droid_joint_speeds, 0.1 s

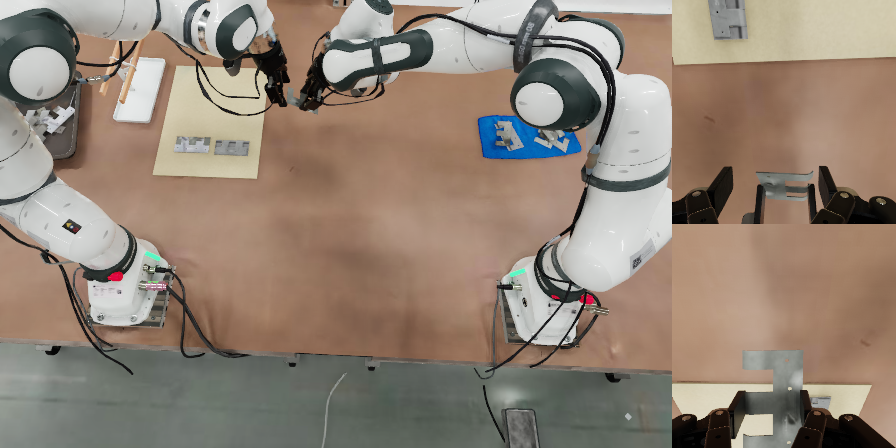R joints 39 37 13 -96 22 153 120, 453 103 138, -1 48 -88, -100 -2 0, 51. L joints -30 11 -7 -126 -13 142 -116, 446 153 168, -2 -21 -98, 100 -1 -2, 76. Camera -285 1 1067, 37 0 -93, 4 -100 2

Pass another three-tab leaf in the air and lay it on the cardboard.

[-0.03, -0.08, 0.04, -0.12, 0.04, 0.08, -0.06, 0.64, -0.01, 0.01, 0.00, -0.01, 0.00, 0.03, -0.01, 0.14]
